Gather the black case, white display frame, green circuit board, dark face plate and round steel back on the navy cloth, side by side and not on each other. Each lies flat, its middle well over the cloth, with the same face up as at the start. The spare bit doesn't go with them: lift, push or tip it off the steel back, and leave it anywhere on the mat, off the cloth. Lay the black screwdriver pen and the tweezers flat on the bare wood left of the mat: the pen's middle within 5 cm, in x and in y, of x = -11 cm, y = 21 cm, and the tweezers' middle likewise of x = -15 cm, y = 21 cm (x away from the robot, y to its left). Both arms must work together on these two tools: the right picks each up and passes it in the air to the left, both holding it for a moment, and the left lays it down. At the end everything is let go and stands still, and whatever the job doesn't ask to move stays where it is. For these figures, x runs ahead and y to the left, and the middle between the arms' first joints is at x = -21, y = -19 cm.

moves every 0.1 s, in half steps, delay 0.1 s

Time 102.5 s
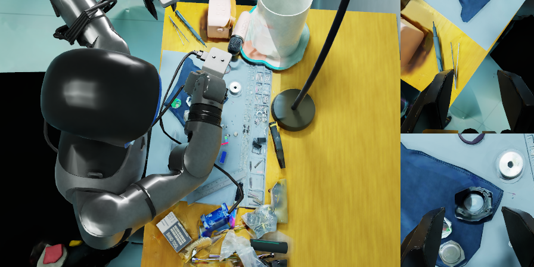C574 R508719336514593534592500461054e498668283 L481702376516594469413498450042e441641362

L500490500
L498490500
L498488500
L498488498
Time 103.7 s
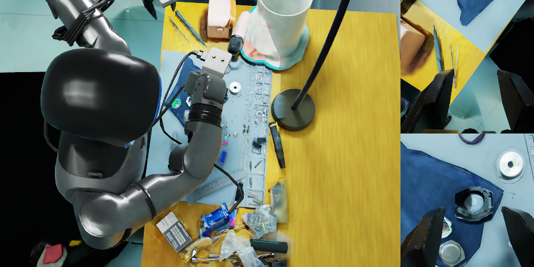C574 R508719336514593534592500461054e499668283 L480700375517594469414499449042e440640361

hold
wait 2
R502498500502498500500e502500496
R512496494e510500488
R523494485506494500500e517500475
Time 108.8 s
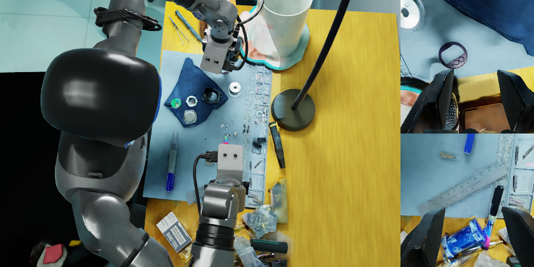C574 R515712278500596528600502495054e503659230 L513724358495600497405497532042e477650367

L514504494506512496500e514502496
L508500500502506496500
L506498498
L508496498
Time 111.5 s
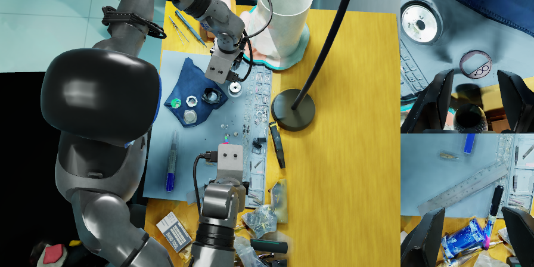C574 R515712278500596528600502495054e503659230 L518728357499600501409499540042e483652364

L498508500
L498508500
L498506500
L496508500
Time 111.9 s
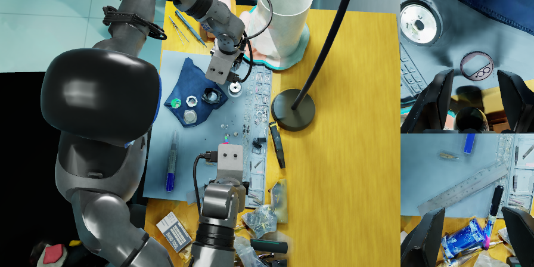C574 R515712278500596528600502495054e503659230 L518729357499600501409499540042e484653364

L496508500
L496510498
L498508500
L498508500
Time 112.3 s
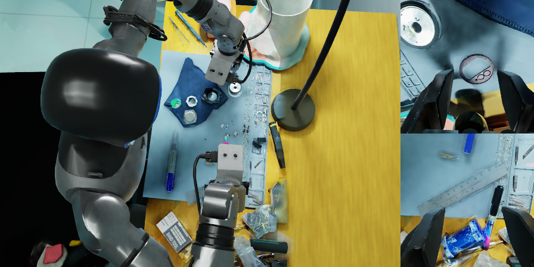C574 R515712278500596528600502495054e503659230 L518730357499600500409499541042e484653364

L500500500500500500500
hold
hold
hold
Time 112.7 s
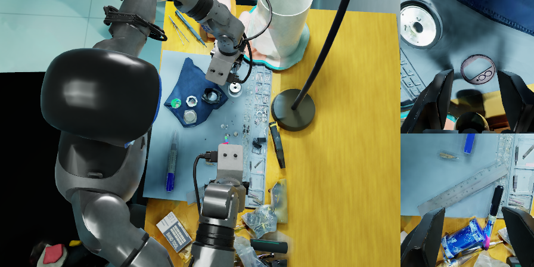C574 R515712278500596528600502495054e503659230 L518731357499600500409499540042e485653364

hold
L500502502500500500478
L500504502500500500478
L498494502500500500488
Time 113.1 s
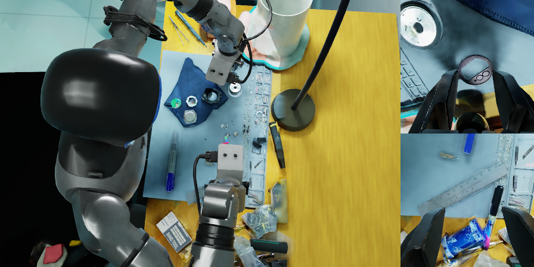C574 R515712278500596528600502495054e503659230 L518731357499600500409499541032e484653364

L498484502500500500488
L500464500500500500488
L502450498
L504462496
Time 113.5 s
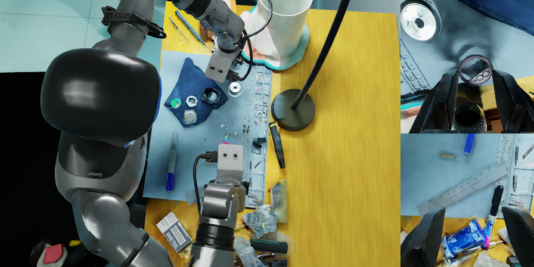C574 R515712278500596528600502495054e503659230 L518727357499600501408499540032e483652365

L502484494
L502496496
L504498498
L504498498
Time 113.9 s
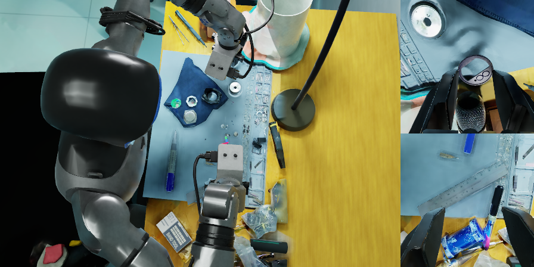C574 R515712278500596528600502495054e503659230 L517724357499600500409499541032e481651365

L504498498
hold
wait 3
L494500500500502502490e496500502
L476504499502512502490e488498504
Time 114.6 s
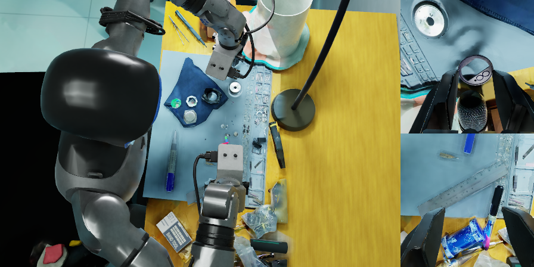C574 R515712278500596528600502495054e503659230 L518723357499600500409499541032e481651366

L456506496504526502490e474494509
L436510490504538504490e464492513
L423510483502544504490e458492511
L421508473500546502490e456490512
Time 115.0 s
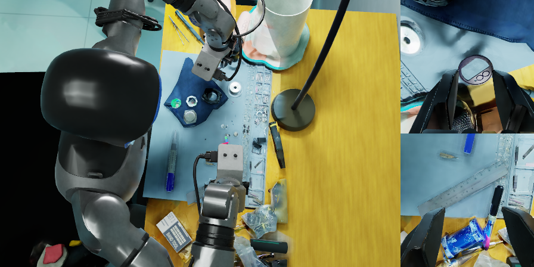C574 R515712278500596528600502495054e503659230 L510724356498600502415497553032e476650367

L429502466498546500490e458490507
L439502466496540502490e466494505
L455502476496528502490e478496503
L471504485498514504490e490498500
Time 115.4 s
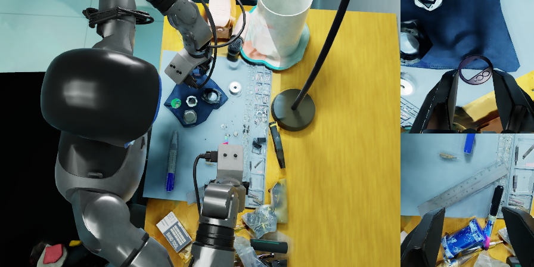C574 R515712278500596528600502495054e503659230 L500724352500600502430499572032e469648369

L482504495500506504490
L490504496
L492504498
L492504500
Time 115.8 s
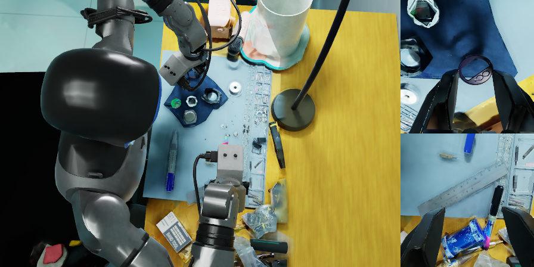C574 R515712278500596528600502495054e503659230 L498724351500600501433499575032e468648369

L490504498
L492504498
L494502498
hold
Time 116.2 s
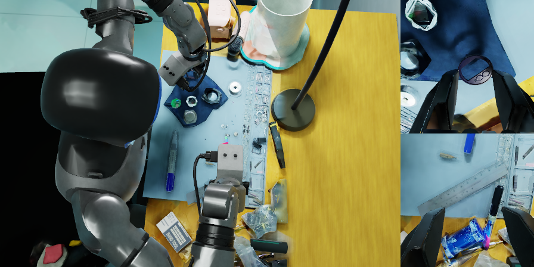C574 R515712278500596528600502495054e503659230 L497724350499600501434498575032e468648369

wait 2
L500506500
L500512500
L502518502
L502522504
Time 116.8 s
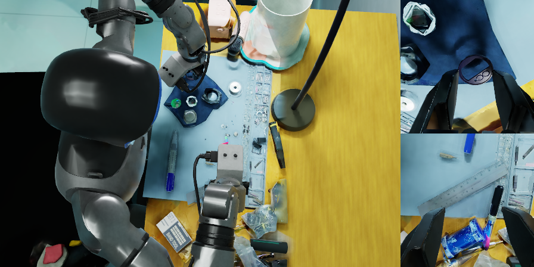C574 R515712278500596528600502495054e503659230 L496726350498600501434498575032e469648369

L502518504
L502514504
L502506502500498498514
L502504502500498500511
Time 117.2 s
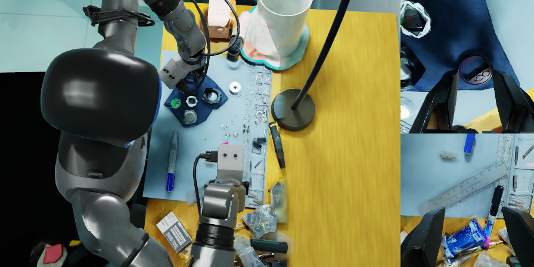C574 R515712278500596528600502495054e503659230 L497728350498600501434498575032e471649368

L502500502500498500507
hold
hold
hold
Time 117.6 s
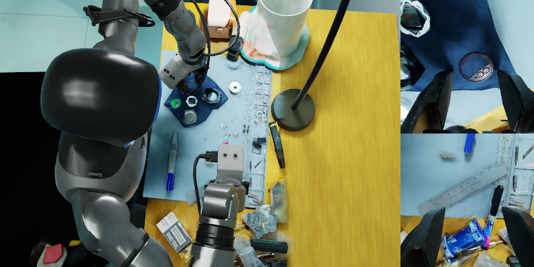C574 R515712278500596528600502495054e503659230 L497729350498600501434498575042e471649368

L500492500
L500484500
L500478502
L500476504
L496466510
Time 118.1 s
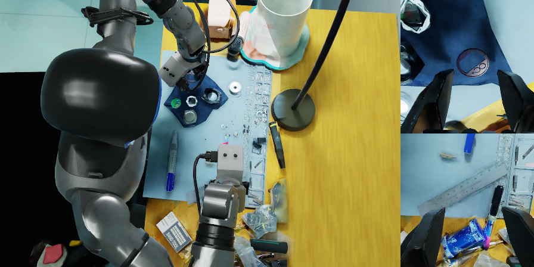C574 R515712278500596528600502495054e503659230 L496726351498600501433498574042e469648369

L494454514
L493448516
L492446514
L492446514
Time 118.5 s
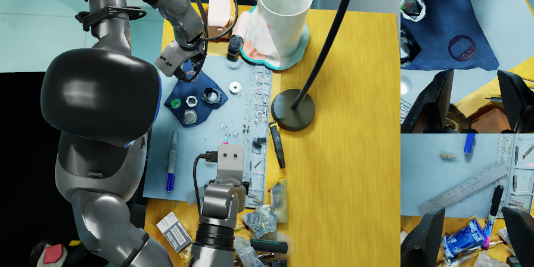C574 R515712278500596528600502495054e503659230 L495720354498600501432498573042e462646369

L495446516
L496456514
L500466512
L502482506
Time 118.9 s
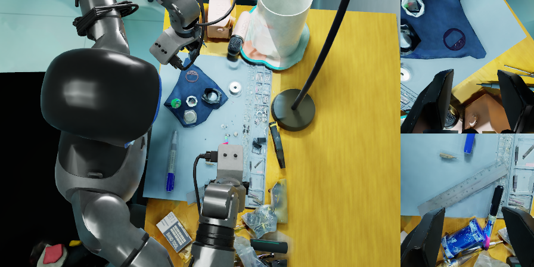C574 R515712278500596528600502495054e503659230 L493711357498600501433498574042e455645368

L504490502
L504496500
L504496502
L504498502
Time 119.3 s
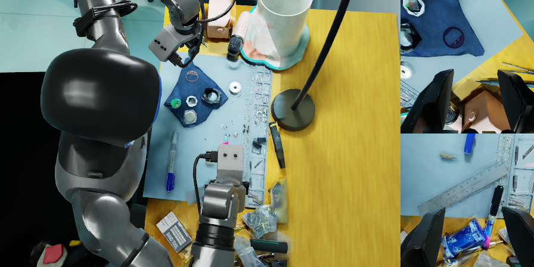C574 R515712278500596528600502495054e503659230 L493709358498600500434498575042e455645368

L504498502
L502498500
hold
hold
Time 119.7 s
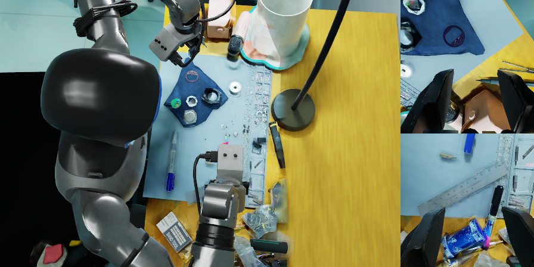C574 R515712278500596528600502495054e503659230 L494709358498600500433498575042e455645368

hold
hold
hold
hold
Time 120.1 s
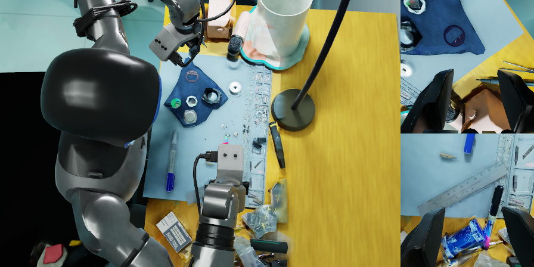C574 R515712278500596528600502495054e503659230 L494709358498600500433499575042e455645368

hold
hold
hold
hold
